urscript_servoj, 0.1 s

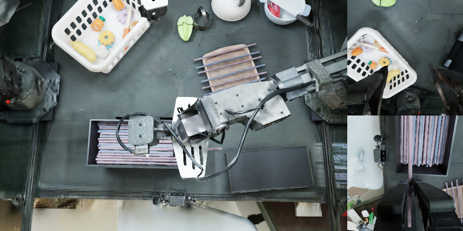R joints 21 17 -23 2 79 20, -196 -6 232, -13 23 -96, 99 5 -13, 3. L joints 16 16 -33 0 106 -1, 116 65 280, 1 0 -100, -96 -27 -1, 61. Camera -250 -8 838, 21 3 -98, 1 -100 -3
servoj([0.3611, 0.3032, -0.4075, 0.0418, 1.3835, 0.3454]) # right
rq_move(241) # right
servoj([0.2744, 0.2864, -0.5721, -0.0007, 1.8529, -0.0150]) # left
rq_move(2) # left

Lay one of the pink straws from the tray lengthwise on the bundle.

servoj([0.3299, 0.4463, -0.6522, 0.0476, 1.4972, 0.3326]) # right
rq_move(255) # right
